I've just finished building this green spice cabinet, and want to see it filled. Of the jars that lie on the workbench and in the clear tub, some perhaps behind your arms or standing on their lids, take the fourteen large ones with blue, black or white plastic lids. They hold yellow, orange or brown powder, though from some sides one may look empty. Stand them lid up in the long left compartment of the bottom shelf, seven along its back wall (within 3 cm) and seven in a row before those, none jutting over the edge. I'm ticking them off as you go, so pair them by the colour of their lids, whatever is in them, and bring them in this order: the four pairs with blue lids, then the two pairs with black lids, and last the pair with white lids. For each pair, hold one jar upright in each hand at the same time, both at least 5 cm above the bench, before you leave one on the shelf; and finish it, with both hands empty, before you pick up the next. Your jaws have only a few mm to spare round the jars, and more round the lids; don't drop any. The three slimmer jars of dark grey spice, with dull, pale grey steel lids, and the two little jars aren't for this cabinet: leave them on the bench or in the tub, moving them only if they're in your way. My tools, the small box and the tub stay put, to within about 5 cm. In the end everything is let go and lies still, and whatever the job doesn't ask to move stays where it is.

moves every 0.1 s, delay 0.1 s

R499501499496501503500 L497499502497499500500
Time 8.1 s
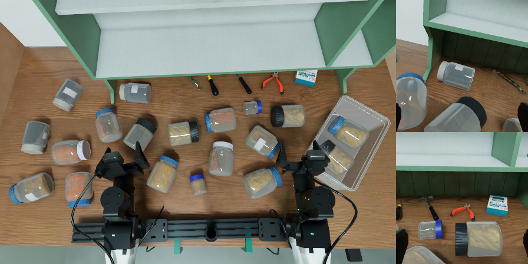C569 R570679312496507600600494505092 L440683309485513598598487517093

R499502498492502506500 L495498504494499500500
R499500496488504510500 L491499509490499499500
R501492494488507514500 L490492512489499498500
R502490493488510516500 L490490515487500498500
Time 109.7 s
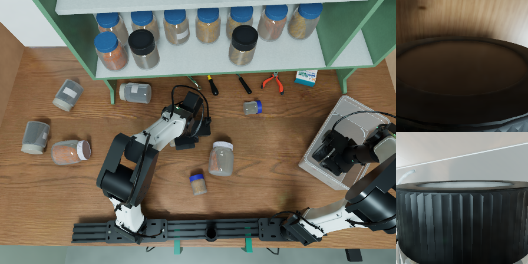C569 R613720304475596510569511571083 L479721333492598517510518402084

R521437515516502493490 L505450513516491488490
R520434516520503494490 L505450514519488485490
R516435514522505495490 L505456514519486484490
R512435514523506497490 L504460512517485483490
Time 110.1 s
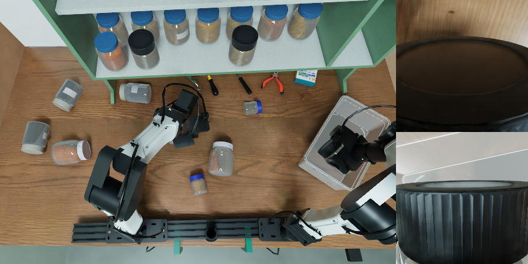C569 R615708305476595518572505569083 L479712335499596528519528406084

R505437517524506499490 L504464511517485483490
R501440519525507500490 L504465512517485483490
R492443523526508502490 L504466512517485483490
R486445526526508503490 L503466512517485483490
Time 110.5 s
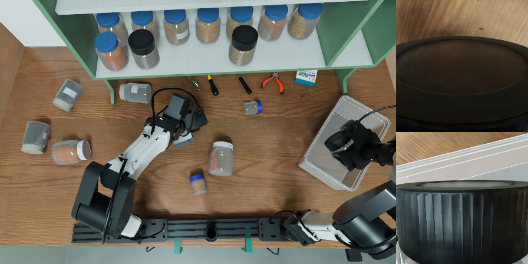C569 R614696309476590536576495565083 L479707337508590543536538415084

R480450528526508505490 L503466513517485483490
R474457528524508507490 L503466513517485483490
R469462530523507509490 L502466515517485483490
R467464530522507510490 L501467514517485483490
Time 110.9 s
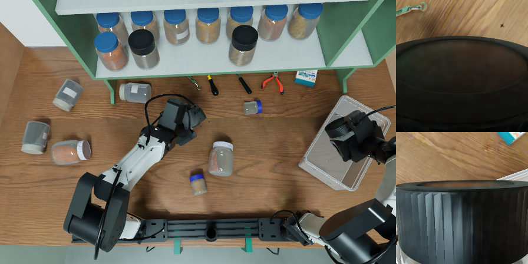C569 R609687318478579557582483555083 L481703339514581557552543426084

R466467529521507511490 L500465515517485483490
R464469527521507512490 L499463516518484483490
R464472526521507513490 L498461517519484482490
R464474526520507514490 L497460516519484482490
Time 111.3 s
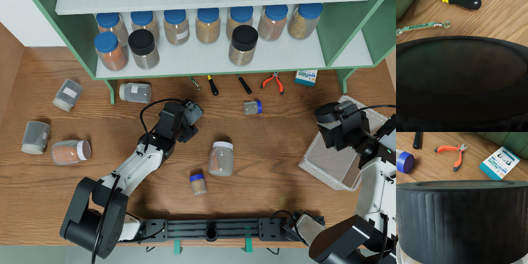C569 R598682329477563574586477546083 L482700343517569570567544440084

R465477525520507514490 L497460515518484482490
R467480524519508514490 L497459515519484482490
R471483522518509514490 L497458515519484482490
R475484522517509513490 L497459514519483482490
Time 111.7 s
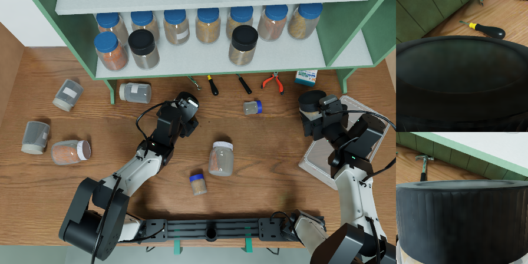C569 R586680338474545585589477539083 L481696347517556581579541455084

R479484523517510513490 L498460512518484482490
R481488524516511513490 L498462512518484481490
R483489523516512513490 L496465511516485482490
R485487523516512512490 L496467511516485482490
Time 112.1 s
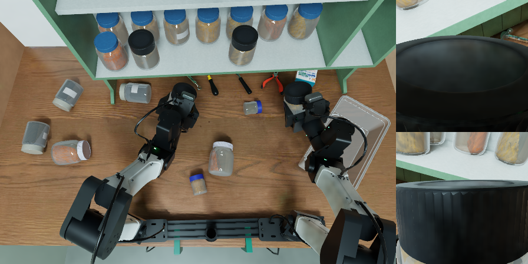C569 R572679348472521594593481532083 L481687352512535593591533476084

R487483523518513512490 L496463511517485482490
R488479524520514513490 L497461510517485481490
R491472523521514514490 L496456509517485481490
R495467522521515514490 L496449510517485481490
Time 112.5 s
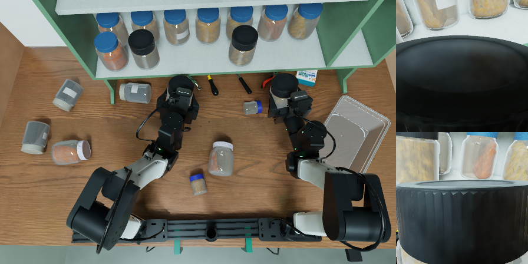C569 R561677355475501597596487525083 L481681355504520598597521492084

R502452521519514511490 L497442511515488484490
R507437520519513509490 L499433512514491486490
R511432514516510506490 L501433510513494489490
R512435509513508504490 L502434506512497491490
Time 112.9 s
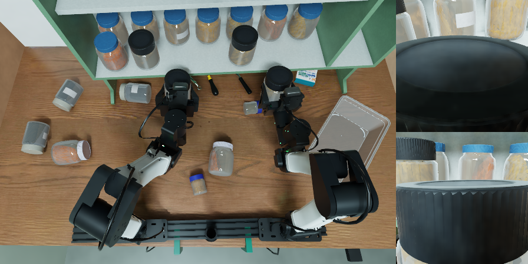C569 R557673361483490598598494517083 L480676358495515599599513503084

R510442503513506503490 L502439503512498491490
R508442501515505503490 L502443501512498491490
R508448501514504502490 L502449501512498491490
R507452501513504502490 L501453500512498492490
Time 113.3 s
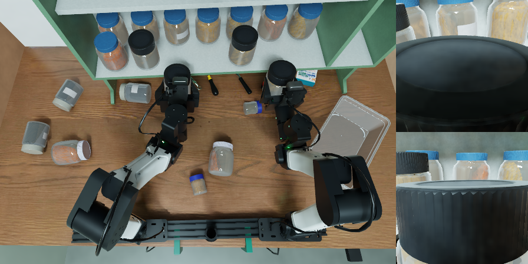C569 R558670363486491598599495514083 L480672359494515599599512504084

R507452501514504502490 L502453500512499492490
R507451501514504502490 L502453500511499492490
R506458500512503501490 L502458500510499493490
R505473499508502501490 L502471499507499495490
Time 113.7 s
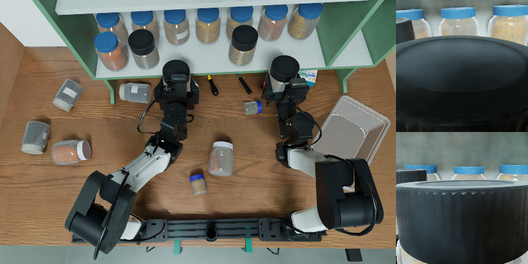C569 R559663363487484598599496512083 L480665360494509599600508505084

R503490499503502500490 L501490500503500498490
R502501501 L501503500
R502503501 L501505501
R500503501 L501505501
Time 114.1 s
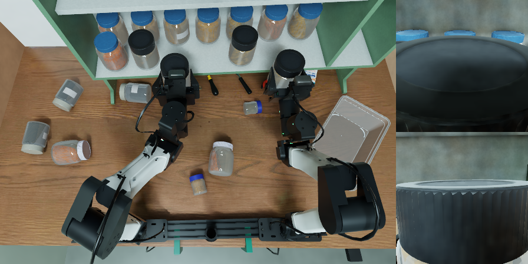C569 R560657363489478597599496510083 L481659360493504600600504507084

R500503501 L501505501
R500503501 L501505501
R500503501 L501505501
R499503500 L501505501
R499502500 L501505501
R499502500 L501505501
R500502500 L500505500
R500502500 L500503500
R500502500 L500503500
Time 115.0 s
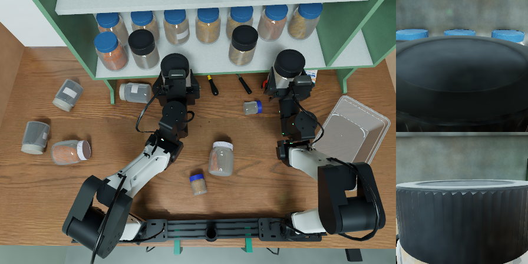C569 R560657363490478597599496510083 L481659360493504600600504507084

R499502500 L499502500
R499502500 L499503500
R500502500 L499502499
R500502500 L500502499
R500502500 L500502499
R500502500 L500502499
L499502499
R500502500 L499502499
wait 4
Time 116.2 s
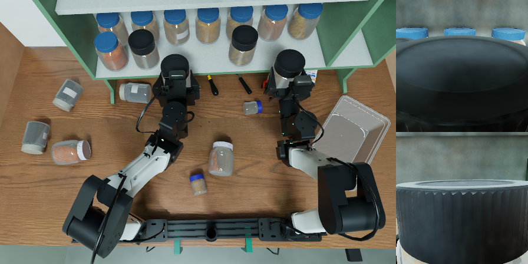C569 R560657363490478597599496510083 L481660360493505600600505507084

hold
R499502508 L500499508500499500490
R499501516 L500499515
R499500528500500501490 L500499527499495500490
R498494535 L498492538501492499490
R498491538503499502490 L496486543503493498490
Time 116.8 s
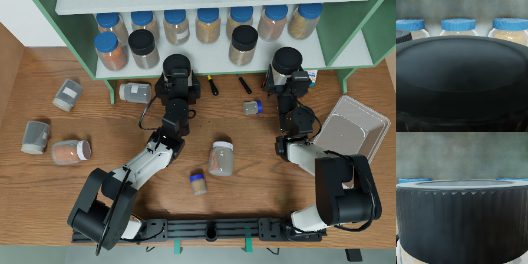C569 R559659369490481598599496510083 L482663364492508599600507507084

R498492539503499502490 L494485542503495498490
R499494535 L492488538502496498490
R500496532 L495490535502498498490
R500497526 L497491530503499498490
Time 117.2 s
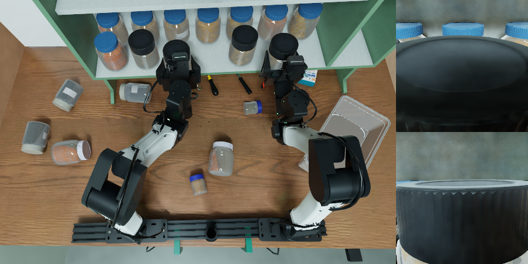C569 R558659381490480597599496510083 L480663376487508599599507513084

R501497523 L499493527503500498490
R502498519 L499494523
R502499517 L499493521503500498490
R502500514 L499491518503500498490
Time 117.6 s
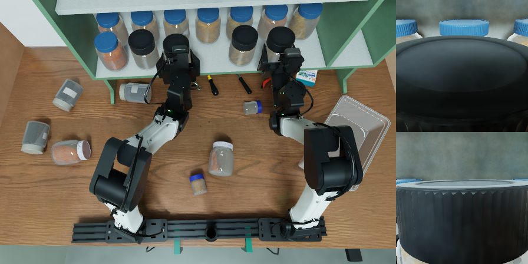C569 R557661388490480597599495510083 L480665383486509599599507513084

R502500513 L499491516504500498490
R502499511 L499491514504500498490
R502497510 L499492514503500498490
R503496509 L499492513503500498490
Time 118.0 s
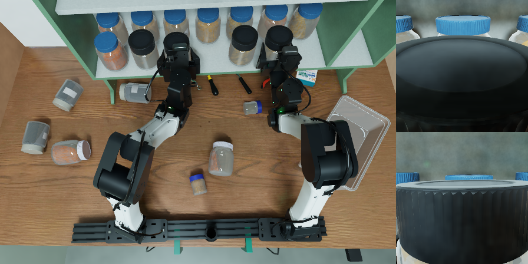C569 R557663391490481598599495510083 L480667386487508599599507513084

R503497508 L499493513503500498490
R503499508 L498495512503500499490
R503501508 L498497512
R502501506 L498497511
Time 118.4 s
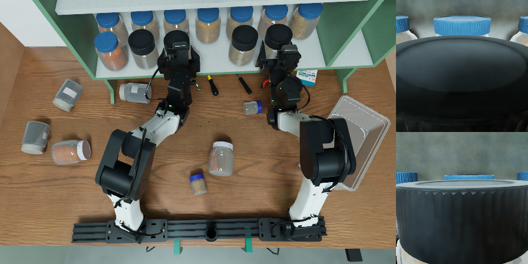C569 R557664393489480597599496510083 L480667388487507599599506513084

R503501504 L498496509
R503501504 L499496508
R503501504 L498496508
R503501503 L498496508
R503501503 L498496507
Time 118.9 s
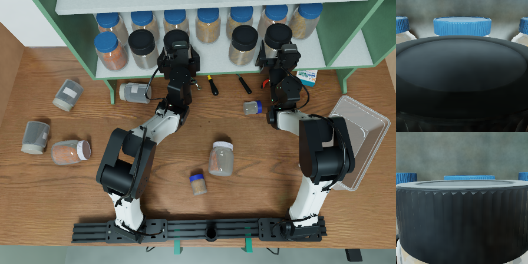C569 R557664393490479597599496510083 L480667388487507599599505513084

R502501503 L499496505
R502501502 L500496503
L500496502
L500496501
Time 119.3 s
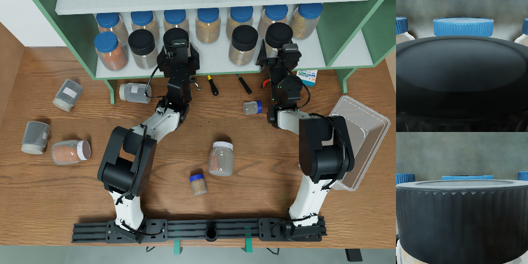C569 R558664394489478597599497511083 L480667390487506599599505513084

L500497500
L500498500
hold
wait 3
R500500500500501499514 L500499500500500499514
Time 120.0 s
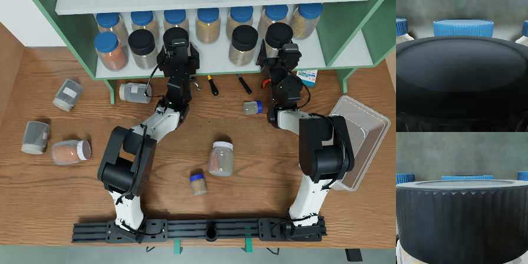C569 R558664394489478597599497511083 L479667390487506599599505513084

R500500500500501499510 L500499500500500499509
R500499492500501500508 L502497490500500500507
R499502484 L504505478
R498504474 L505507465
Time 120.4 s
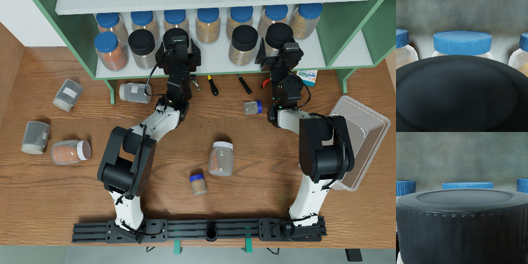C569 R558662394489476596599497511091 L480663391487503599599504513091

R497501467 L505508457498500500500
R497496461499500499500 L505513453494501503500
R497496459498500499500 L501519452489502506500
R495502458492500500500 L489523455484504511500
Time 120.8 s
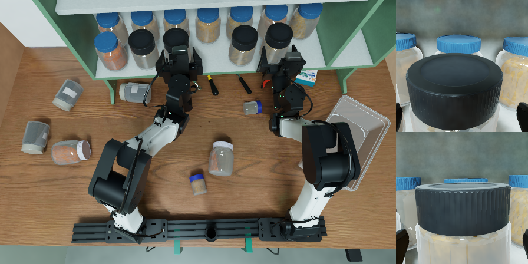C569 R559663385489477597599497510091 L481661379490503599599504510091

R492507458487500500500 L480523458481506513500
R488509460484500501500 L478523463480509515500
R485510461483500501500 L477524468480511516500
R484513462481501502500 L478525473480513516500
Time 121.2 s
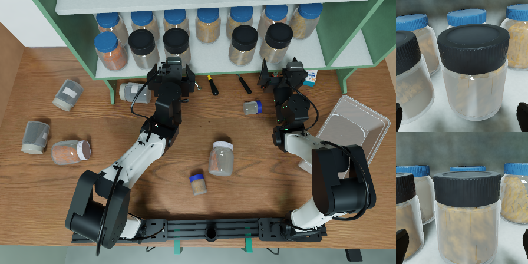C569 R558664375489489599599498511091 L476663367492518598599514505091

R484514463481502502500 L480527475480515516500
R484514464481502503500 L478530476479515516500
R484515466481502503500 L478531476479516516500
R484517466481503503500 L477528477479517516500
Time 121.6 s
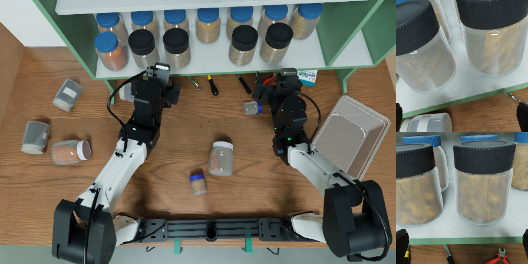C569 R552667364489512599599501511091 L465666360497538592596528491091

R483517468481503503500 L476523479480517516500
R482513469483503503500 L475517481482518515500
R481506471485503503500 L475515480483518514500
R481504472485503503500 L474516479483518514500
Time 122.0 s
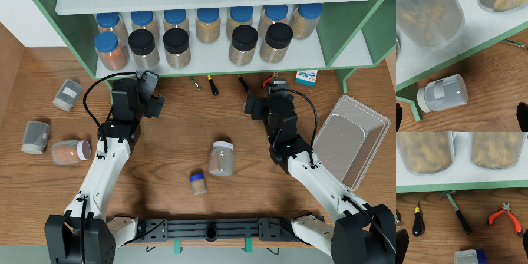C569 R546677351490541591599504509091 L451674351500562578588537470091

R481504472485503503500 L473517479483519514500
R481505473485504504500 L472519481482519514500
R480506472485503504500 L471523482481519514500
R479506472485504504500 L471527481480519514500
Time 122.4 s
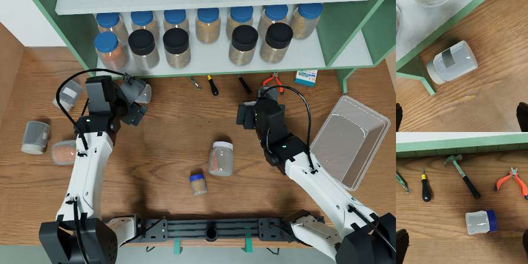C569 R540681341491560579600506507091 L439675345501576565578540452091

R479509472484503503500 L470526480480519513500
R478512473483504503500 L468525481480519513500
R479516473481504502500 L467524481480519513500
R478517472481503502500 L467525480480519513500
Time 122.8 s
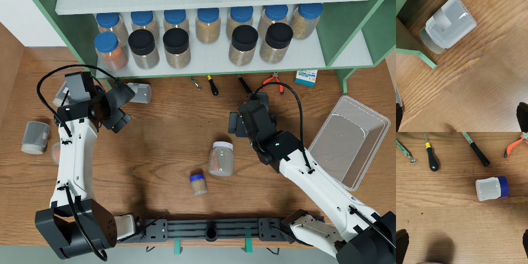C569 R533684331491575565600508503091 L427679339498588547565537434091

R477516472481503503500 L466525479479518513500
R476516471480502503500 L463525478478518513500
R476517470479502503500 L461525477477518514500
R476518470479502502500 L461526476477518514500
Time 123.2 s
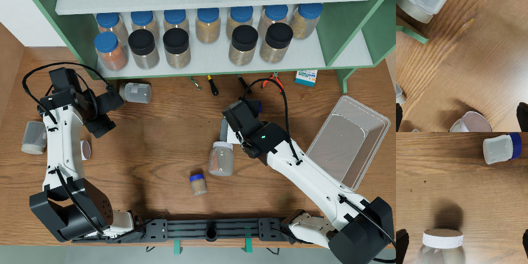C569 R527688323493588547600508499091 L415683334494595530550529419091

R476518470479502502500 L461525475476518513500
R478517471479502502500 L462524475475517513500
R479516471479502502500 L462524475474517513500
R482515473480502501500 L464524475474517513500
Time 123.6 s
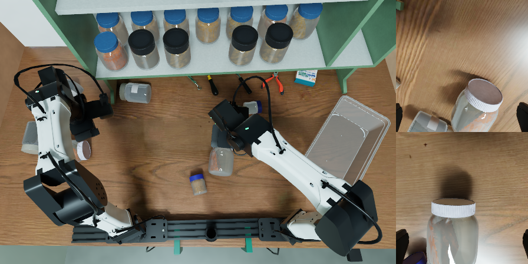C569 R521692315494596526599508494091 L402687330485598513535517408091

R483515475481502501500 L465523474473517512500
R486514477482501501500 L469521475474516511500
R488512478483501500500 L473520477475515510500
R491511481486500500500 L478518479477513508500
